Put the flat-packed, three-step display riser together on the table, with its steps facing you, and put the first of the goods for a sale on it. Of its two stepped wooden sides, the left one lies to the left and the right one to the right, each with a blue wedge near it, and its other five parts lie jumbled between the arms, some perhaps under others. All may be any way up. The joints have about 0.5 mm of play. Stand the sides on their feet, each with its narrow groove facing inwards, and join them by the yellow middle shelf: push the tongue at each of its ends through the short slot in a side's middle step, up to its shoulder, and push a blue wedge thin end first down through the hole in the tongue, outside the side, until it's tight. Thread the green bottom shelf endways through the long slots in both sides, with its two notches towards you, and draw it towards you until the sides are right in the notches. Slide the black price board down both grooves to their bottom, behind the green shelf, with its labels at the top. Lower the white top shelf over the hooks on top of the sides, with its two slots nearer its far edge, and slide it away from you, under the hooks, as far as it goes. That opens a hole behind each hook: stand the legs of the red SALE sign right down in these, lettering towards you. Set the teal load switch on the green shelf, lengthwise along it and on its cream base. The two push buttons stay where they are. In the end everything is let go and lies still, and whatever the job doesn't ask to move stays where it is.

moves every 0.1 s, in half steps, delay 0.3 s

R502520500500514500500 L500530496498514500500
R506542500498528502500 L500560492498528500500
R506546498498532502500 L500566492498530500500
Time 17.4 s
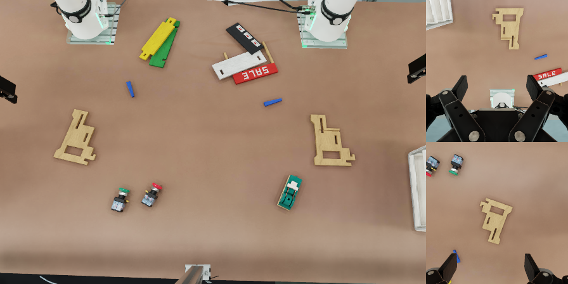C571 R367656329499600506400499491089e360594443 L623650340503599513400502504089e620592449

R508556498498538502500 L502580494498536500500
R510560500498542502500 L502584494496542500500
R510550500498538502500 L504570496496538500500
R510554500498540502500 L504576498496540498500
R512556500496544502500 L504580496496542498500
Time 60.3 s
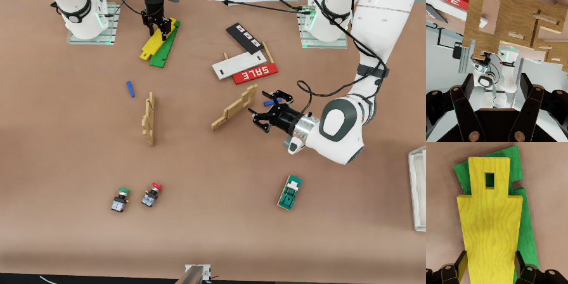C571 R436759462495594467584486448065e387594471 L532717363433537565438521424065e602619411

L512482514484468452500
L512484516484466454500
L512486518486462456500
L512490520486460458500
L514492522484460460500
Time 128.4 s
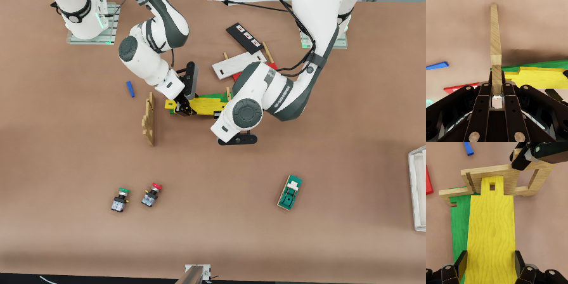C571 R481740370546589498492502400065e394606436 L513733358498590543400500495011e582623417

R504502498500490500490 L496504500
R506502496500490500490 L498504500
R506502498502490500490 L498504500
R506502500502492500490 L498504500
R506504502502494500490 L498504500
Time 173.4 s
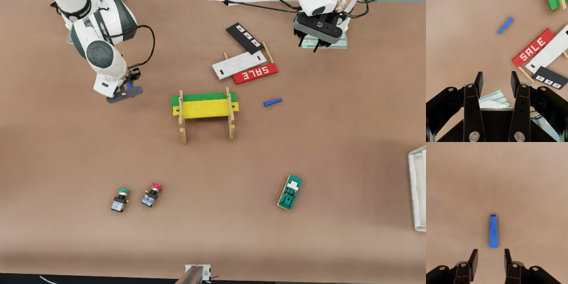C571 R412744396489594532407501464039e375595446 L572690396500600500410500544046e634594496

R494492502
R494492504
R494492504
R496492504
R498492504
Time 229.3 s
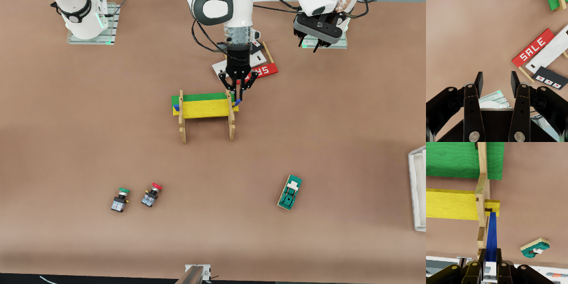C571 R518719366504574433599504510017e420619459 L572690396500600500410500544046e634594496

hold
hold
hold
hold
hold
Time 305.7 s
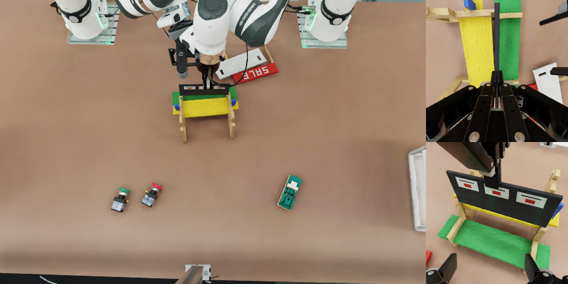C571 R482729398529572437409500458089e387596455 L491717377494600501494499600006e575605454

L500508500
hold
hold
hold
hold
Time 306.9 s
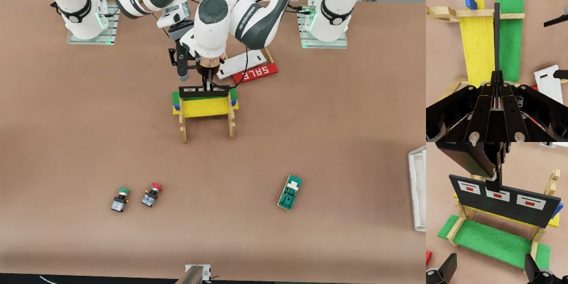C571 R482729398529572437409500458089e387596455 L491719376494600501492499600006e574606453

L512498502
L512500502
L510500502
L510500502
L508500502500498500494
L508502504
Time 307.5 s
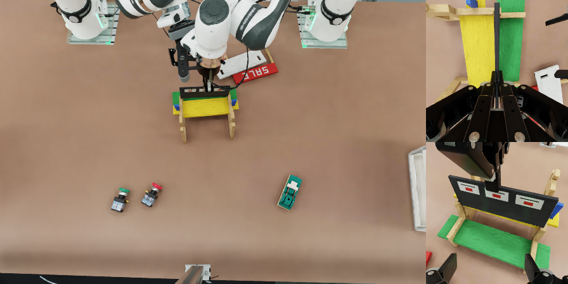C571 R482729398529572437409500458089e387596455 L492720376494600501492499600006e574606453

L508504504
L508504502
L508506502
L508508502
L508510502500496500494
L508510502
L508508502
L508506502
L508506502
L506506502
L506504502
L506502502
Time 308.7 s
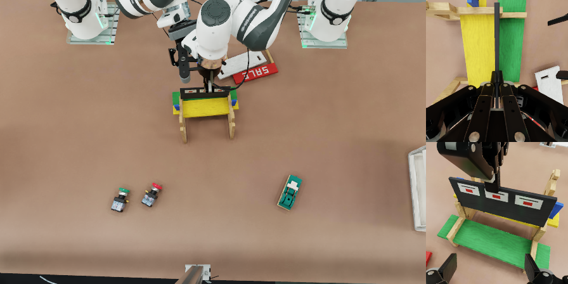C571 R482729398529572437409500458089e387596455 L492721376493600501491499600006e574606453

L506502502
L504496502
L504490502500500496494
L502486502
L502482502
L502480502
L502478502
L502478502
L502478502
L502478502
L502478502
L502478502
L502482502
L502488502
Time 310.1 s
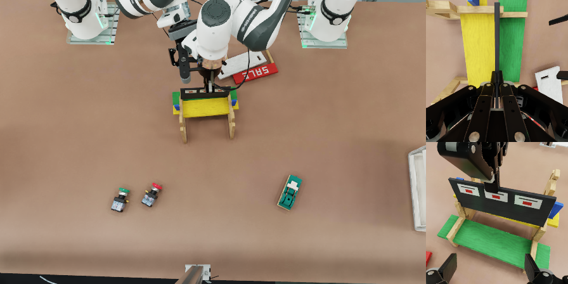C571 R482729398529572437409500458089e387596455 L492721376494600501490499599006e574606453

L500494500
hold
hold
hold
L500504500
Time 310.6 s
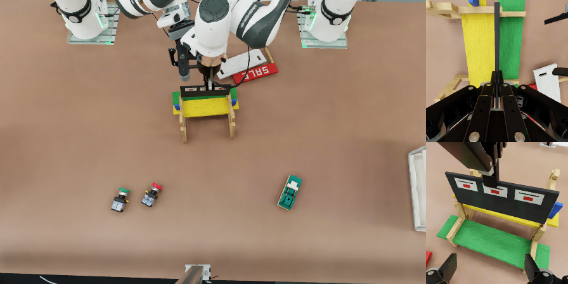C571 R482729398529572437409500458089e387596455 L492718376495600501490498600006e575605453

L500504500
L500504500
L500504500
L500504500
L500504500
L500504498
L500504498
L500504498
L500504498
L500504498
L500504498
L500504498
L500504498
L500504500500500498494
L500506500
L502506500
L504504500
L504504500
L506504500
L506504500
L506506500
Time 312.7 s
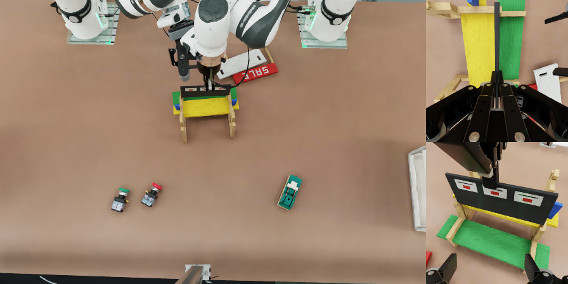C571 R482729398529572437409500458089e387596455 L492719376495600501491499600006e574606453

L506506500
L504508500
L504508500
L502508502
L502508502500502498494
L502506502
L502506500
L500506500500500500494
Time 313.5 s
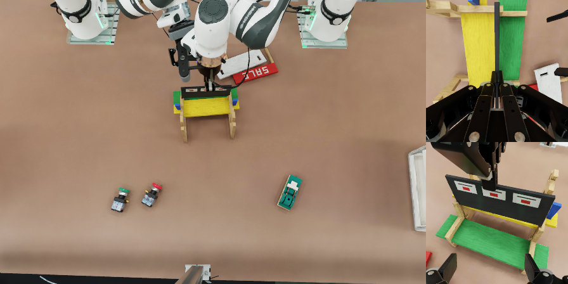C571 R482729398529572437409500458089e387596455 L493720376496600501491499600006e574606453

L500508500
L500508500
L500506500
L500504498
hold
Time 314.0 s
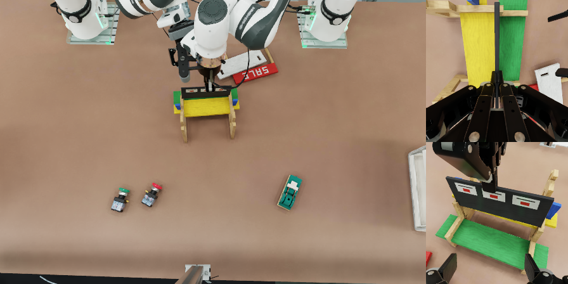C571 R482729398529572437409500458089e387596455 L493721376496600500491499600006e574606453

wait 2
L498514500502500496494
L496526502502502490494
L496538502502502488494
L494546502502502488494
L496556502502500488494
L496558500502500490494
L496556500502500494494
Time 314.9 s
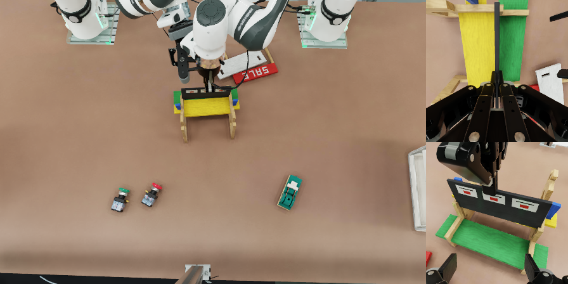C571 R482729398529572437409500458089e387596455 L493723377498600500491499600006e572607453

L494544498
L490526496
L488516496
L488510496
L486510498
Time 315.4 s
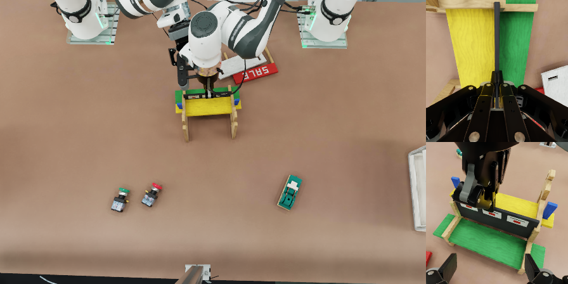C571 R482729398529572437409500458089e387596455 L494733377503600500492500600006e567612452

L486512498
L486514498
L486514498
L486510498
L486504498
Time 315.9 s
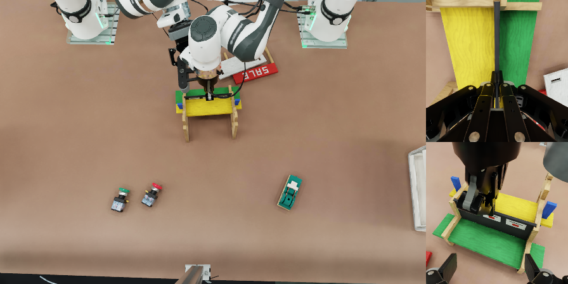C571 R482729398529572437409500458089e387596455 L494736377504600500492500600006e566613452

L486502498
L486502498
L486502498
L486502498
L486502498
L486502498
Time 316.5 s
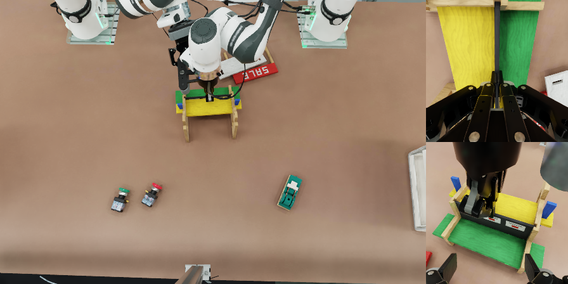C571 R482729398529572437409500458089e387596455 L494738377504600500491500600006e565614452

L486502498
L486502498502500504518
L486502498502500504518
L488502498500500502518
L490502498500502502508
L492502498
L494502498
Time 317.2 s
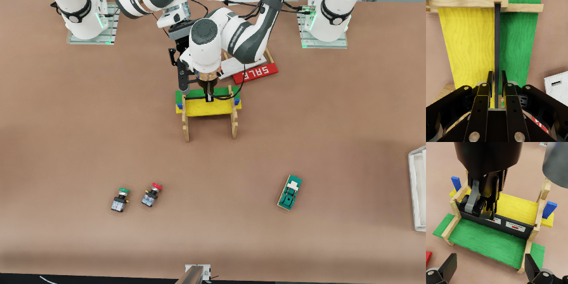C571 R482729398529572437409500458089e387596455 L493738377503600501491499600020e565614451

L496502500
hold
hold
hold
hold
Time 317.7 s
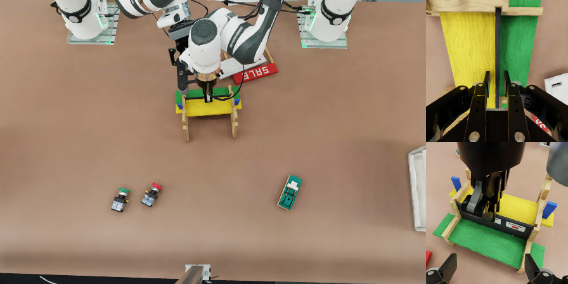C571 R482729398530572437409500458089e387596455 L492738377502600501491499600024e565614451

R490486518498498504500 L500472500
R480474534498494506500 L500442498
R468462550496494510500 L500412498
R464462542496496508500 L506416500
R446468551492490516500 L522414478492490494500
R433480557488484526500 L536418456484484492500
R434488551490486526500 L540432458484482490500
R432492553488484528500 L539444446480480488500
R432492551488482528500 L541454436476476488500
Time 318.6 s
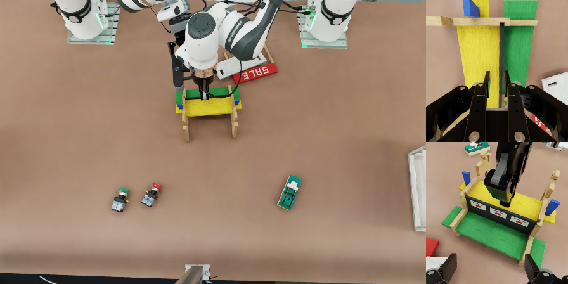C571 R481727405530573439413496452089e384594458 L489730374500600499491501600024e566613451

R434492549488482528500 L539462430474474488500
R432492551486482528500 L539466418470472488540
R430492553486482528500 L539472408468472488540
R432490551486482528500 L537476408468472488540
R432490551488482528500 L541480406470472490540
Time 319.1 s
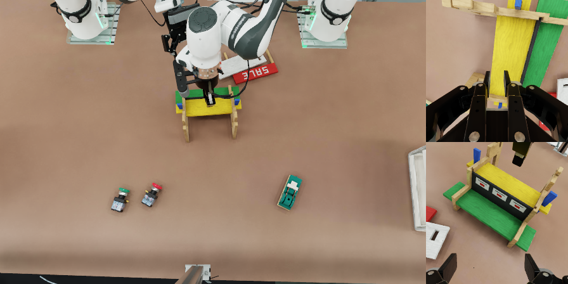C571 R473729414526574439422479441089e381592462 L494724362504599488479512597024e567612451

R432488549488482526500 L545480404470470494528
R432490547486482526500 L549480402472470496515
R442486535488488520500 L543478426478476496500
R446486535490488522500 L545478426480476496500
R448488534490486522500 L549478422480474498500
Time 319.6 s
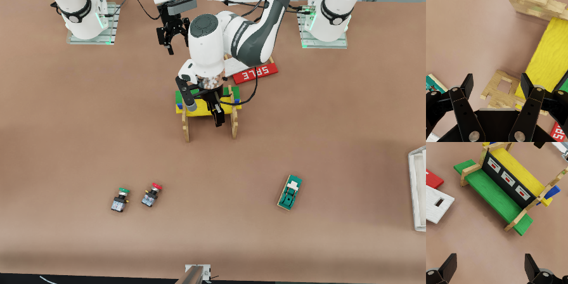C571 R465732423523575438436464433089e378591466 L500723346509596474464527589076e564616450

R446490539490484526500 L555478411478472498500
R452488532492488520500 L549480426480476498500
R460488530494486520500 L555484427484476500500
R468488526496486522500 L559488429486476502500
R470490526496482524500 L567488423488474504500
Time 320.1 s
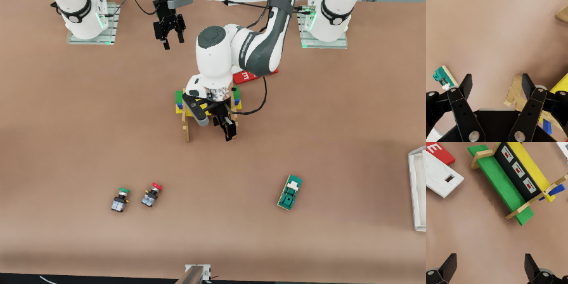C571 R459734429519575437449453428089e376591469 L507723333512594467451535580077e562619448

R474488522498486520500 L557486437490478504500
R474490524498486520500 L559488439494476506500
R474492526500486522500 L559492441496474508500
R476496532500482526500 L563496435498472510500
R478494526500486520500 L552494448498478508500
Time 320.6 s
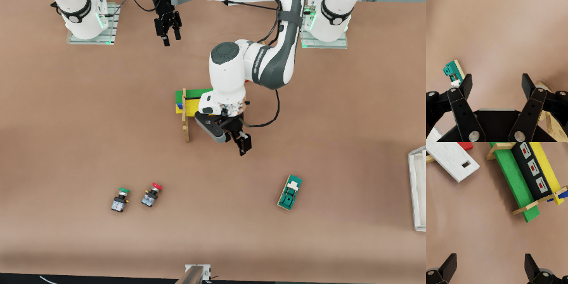C571 R458735434517577438463447424089e376590470 L517725321515592463441538571077e562622443

R478496528500486522500 L556500449500478510500
R480498528500484522500 L558502455504478512500
R480502530500482526500 L568506453508476514500
R482500526500486522500 L556500461506482512500
R488502524502486522500 L562502463510482510500
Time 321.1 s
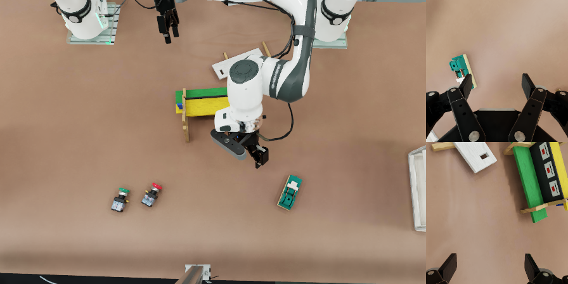C571 R457736438514579441479444420089e376590471 L528727311515593465431535563077e564624436

R496506522504484524500 L562504465512482512500
R504508522506482526500 L570508465516480512500
R506508520504486522500 L556502471514486510500
R524512516510486520500 L562504473518486510500
R538516514514486520500 L564506477520486510500
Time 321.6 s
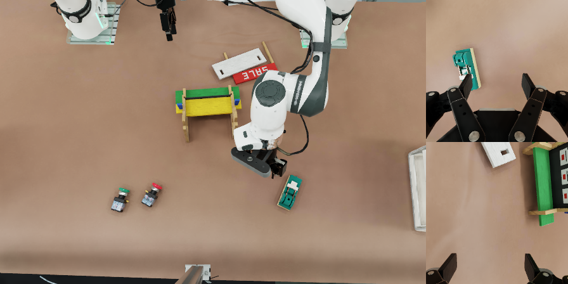C571 R456737442511582443496444418089e376590471 L540732303511595472421526556077e568626428

R552518512518484522500 L572510479524484512500
R546516506516488518500 L558504481520488510500
R550520502518488520500 L562506479520486510500
R552522500518486520500 L564508479522486510500
R558522499522482522500 L572512477526484512500
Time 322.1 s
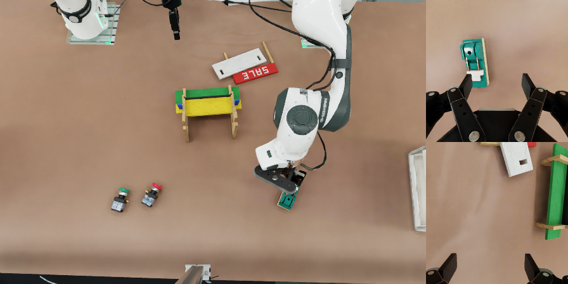C571 R462737444508585449511448415089e380592469 L554737299507599484414514550077e574629419

R548520500518486518500 L558506479520488508500
R560520495520486518500 L536496484512492506500
R572520493522486518500 L512486492506498502500e520508484
R572518493522486516500 L494480502
R580518483522490514500 L490476506
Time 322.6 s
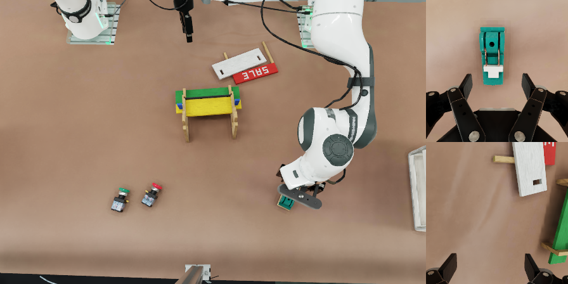C571 R472739444504590457525458413089e388594465 L567742295501600498410502543077e582634409

R584520479522492512500 L498474506
R588518475522494512500 L506474504
R566516483516496510500 L510476504
R568516485518498510500 L512480504
R572514487520496510500 L512486506
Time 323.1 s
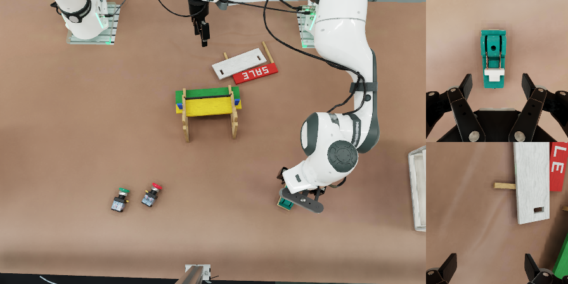C571 R486740441502595468535470411089e396599459 L566743294498600499410499543077e584636407

R582510485522494512500 L506490506
R564508489518496510500 L502494506
R570512491518496510500 L500498506
R574514493520496510500 L500502506
R580514493522494510500 L500502506
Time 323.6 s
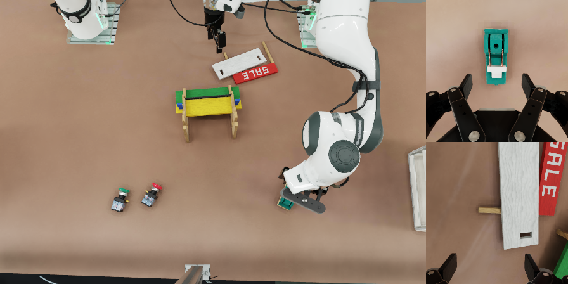C571 R498742436500597477538478410089e404605454 L567740294500600500410500543077e584636407

R568512497520496508500 L500502506
R562512497520496508500 L498502504
R552512504518496508500
R548510506518496508500
R542508510516496508500
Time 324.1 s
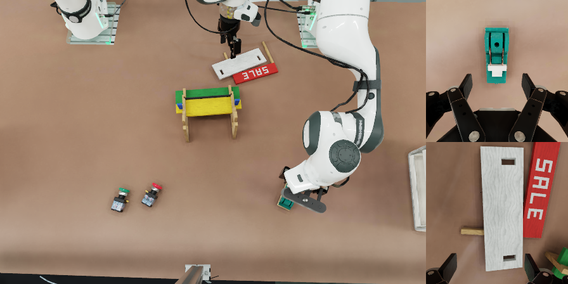C571 R512742431498599485541487410089e412614448 L568740294501600500410500543077e584635407

R536506512516496508500
R530506514514496506500
R524506516514496506500
R522506518512496506500
R520504518512496506500
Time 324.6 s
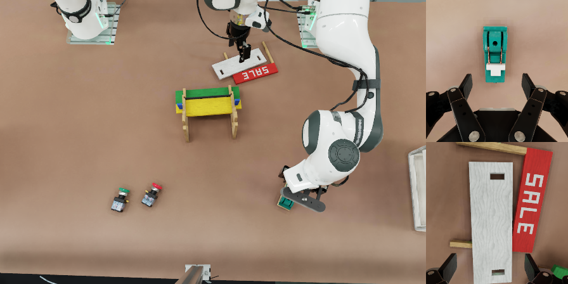C571 R520743428496599491543493410089e417621444 L567740295500600500410500543077e584635408

R520504518512496506500
R514504520512496506500
R508504522512498504500
R504504524510498504500
R500504526510498504500
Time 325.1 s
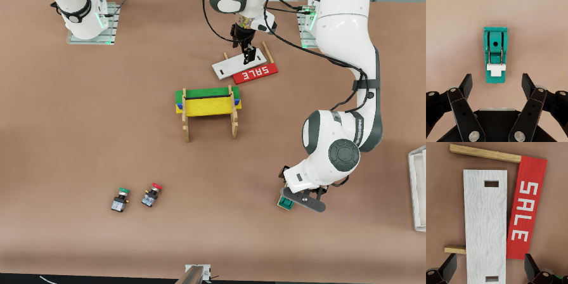C571 R524744427495600493543496410089e419625443 L567740295500600500410500543077e584635408

R498502526508498504500
R498502526508496504500
R500500522506498504500
R500500514
R502502508
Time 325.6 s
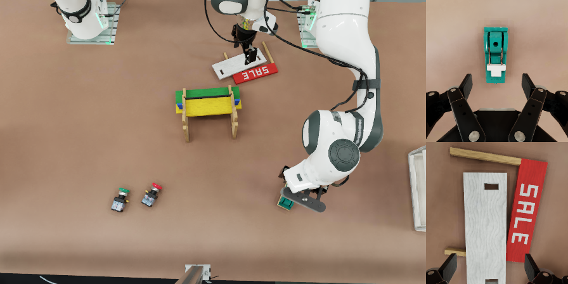C571 R525744427495600495543498410089e420627443 L567740295500600500410500543077e584635408

hold
hold
hold
R500500496
R498498494
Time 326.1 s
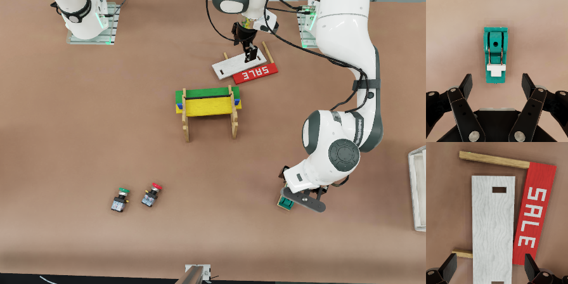C571 R525744430494600498544501410089e420627443 L567740295500600500410500543077e584635408

R498498494
R498498496
hold
hold
hold
hold
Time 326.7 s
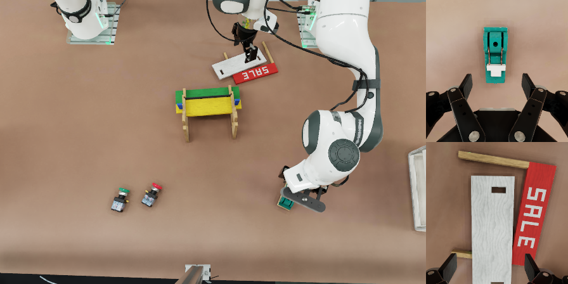C571 R525744430493600498544501410089e421627443 L567740295500600500410500543077e584635408

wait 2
R498524500 L502526500
R496544500 L502548500
R496558500 L502562500
R500552504 L502552496
R502552504 L500548494
R504546502 L498540492
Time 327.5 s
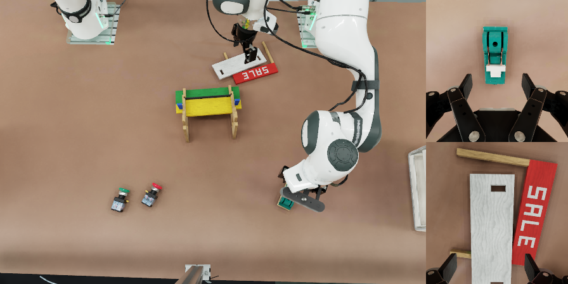C571 R525746429493600497544501410089e421628443 L567743295500600500410500543077e584636408

R504540502 L496536492
R506534500 L496530490
R506530500 L496528490
R506528500 L496526490
R506528500498502498500 L496524490
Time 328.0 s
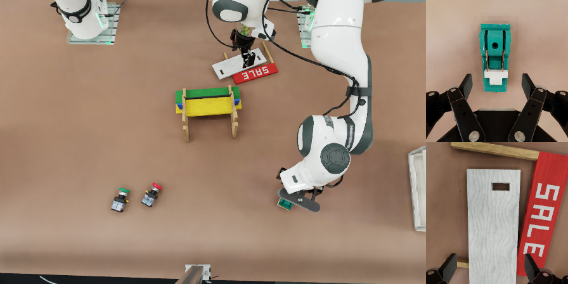C571 R524753430492600498544502410089e423631443 L568751296502600500410502543077e583639406

R506528500 L494524488
R508528498 L494524488
R510526498 L494520488
R510522498 L494518488
R512518498 L492514488
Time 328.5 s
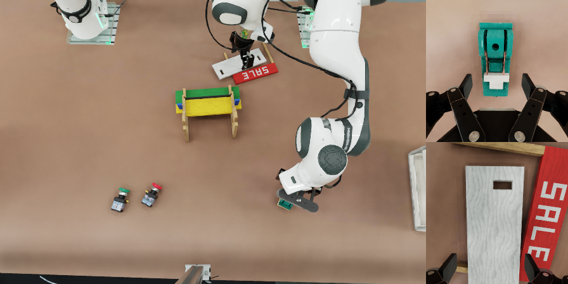C571 R523757430491600498544502410089e424633443 L568754296502600500410502543077e583640406

R512514498 L492510488
R512512498 L492508488
R512512498 L492508486
R512512498 L494508488
R510512498 L496506490
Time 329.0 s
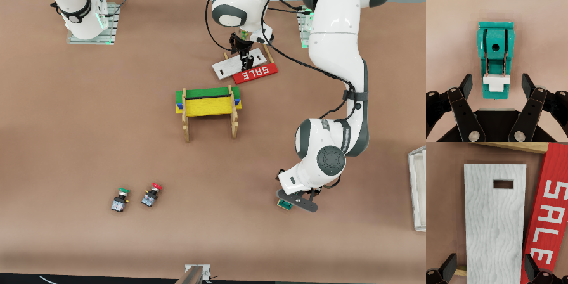C571 R523758430491600499544503410089e424634443 L568756296502600500410502543077e583641405

R508508498 L498504494
R504504496
R502500496
R500498496 L500496504
L502496504
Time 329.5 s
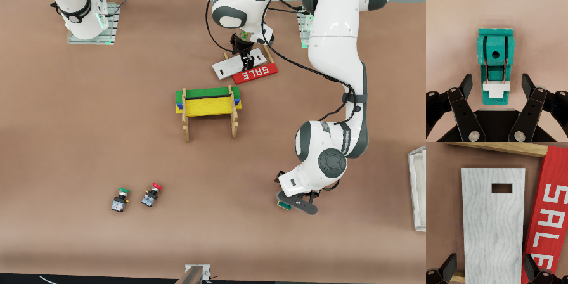C571 R524760430493600499543502410089e425635442 L567757294500600499410500543077e583643404

L502498506
L502498506
L502498504
L502496504
L502496502
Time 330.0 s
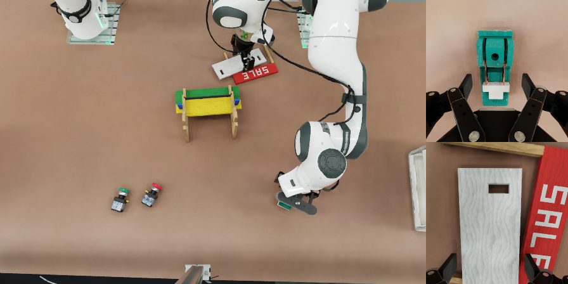C571 R525760430493600497543501410089e425635442 L567757294500600499410500543077e583644404

L500498502
hold
L498498502
L498498502
hold
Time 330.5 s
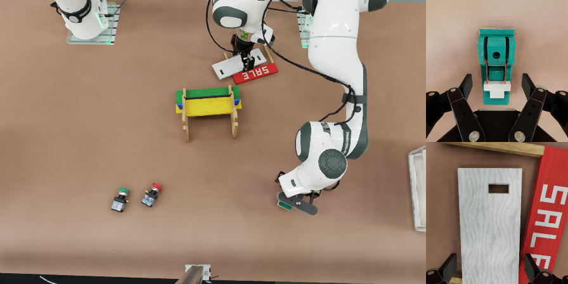C571 R525760430493600497543501410089e425635442 L567757294500600500410500543077e583643404

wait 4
R498498500500500500460 L500498502500498500460
R498498500500500500460 L500498502500498500460
R498498500500500500460 L500498502500498500460
R496500502502500502460 L500498502500498500460
R496502502502500502460 L500500504500498500460
R496502502502500502460 L500500502500500500460
L500500502500500500460
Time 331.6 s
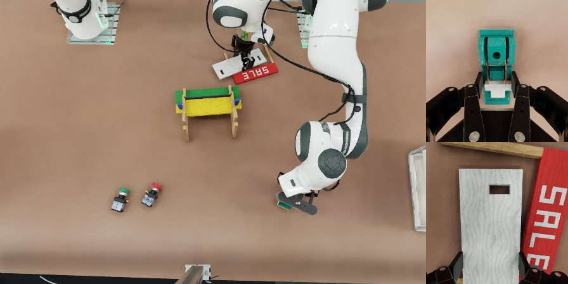C571 R525760430493600497543500410074e425635442 L567757294500600500410501543045e583643404

hold
hold
hold
hold
hold
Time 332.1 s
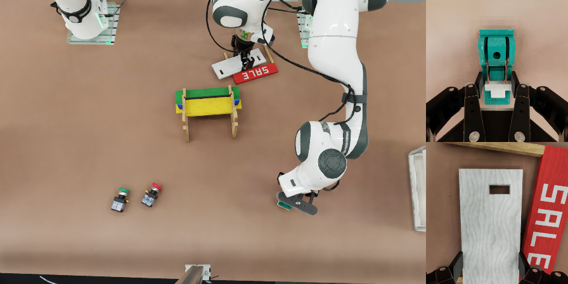C571 R524760430492600497543501410074e425635442 L567757294500600500410501543045e583643404

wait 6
R500458498 L500454500
R500414492 L500410502
R490386462506506498490 L498388532504510502490
R479368432510510498490 L501380564508520502490
R471380414512512498490 L503404590510530502490
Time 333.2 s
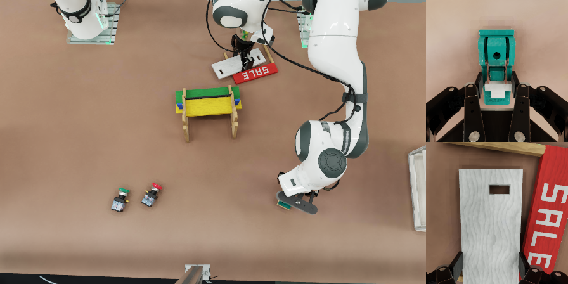C571 R524759430492600498543501410074e424634442 L567755294500600500410500543045e583641405

R467400412512512498490 L505432606510534502490
R469422420510512498490 L507452610510536502490
R480448452508508498490 L511472584508528500490
R482452456506508498490 L511474578506528500490
R482450452506508498490 L511472576504530500490
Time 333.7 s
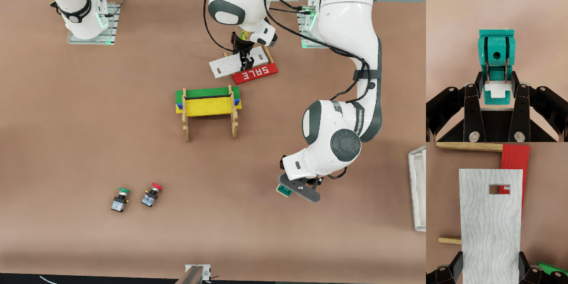C571 R521740417494600504537506407074e418627438 L564738305496600504415495553045e584627413

R477442440506508500490 L511466582504534502490
R480448450504506500490 L509470562502526500490
R477446442504508498490 L509466564498526502490
R475446440504510498490 L511466568498528502490
R471442432504510498490 L511466578496532502490
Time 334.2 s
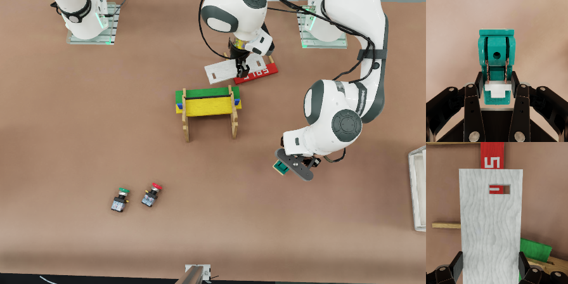C571 R518734406494600508531510405074e414625434 L564734321495599511426489566045e586616421

R477452446504508498490 L511470560496526502490
R473454440502508498490 L511468562494526502490
R471456436500508498490 L513466566494528502490
R465454428498510500490 L513464574494532502490
R471460442498508500490 L511468556494526502490
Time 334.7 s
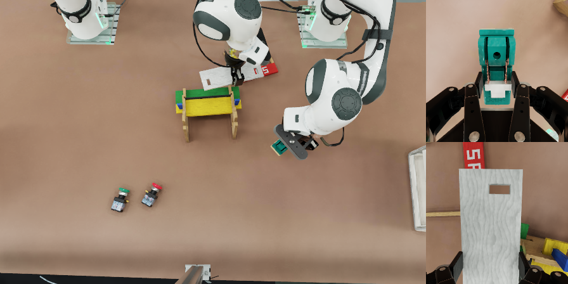C571 R514727395496599511525512404074e410624431 L564731336494599513437486576045e591607430

R469460438496508500490 L513466558492526502490
R467460434496508498490 L515468560490526502490
R463458424496510498490 L517468570490530502490
R467462440496508498490 L512470552490524502490
R467464442496508498490 L513468556490524502490
